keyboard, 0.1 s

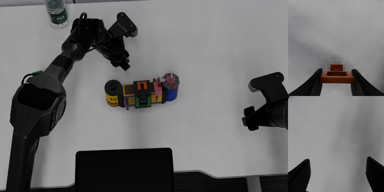R 288 967 440, -13 88 45, 96 -1 29, 68. L -66 1087 670, 31 92 22, 58 -1 -82, 33. Camera 1144, 0 89 45, 100 0 0

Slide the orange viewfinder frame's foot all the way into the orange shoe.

L> x11
